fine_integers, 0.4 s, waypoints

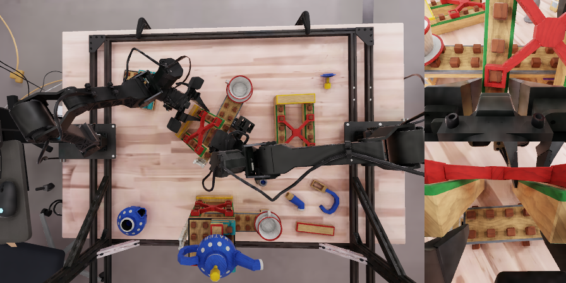R 5 22 116, 29 49 -83, 86 -51 0, 79. L 87 76 69, -40 -76 -50, -89 46 1, 33. Camera -2 8 850, 0 5 -100, 0 -100 -5
474,2220,11612,-23892,-13600,-7373,7876,8748,7642,6932,11240,-18492,6381,3266

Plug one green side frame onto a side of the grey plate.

605,2374,11799,-23785,-13654,-7409,7794,8724,7668,6840,11244,-18489,6377,4582
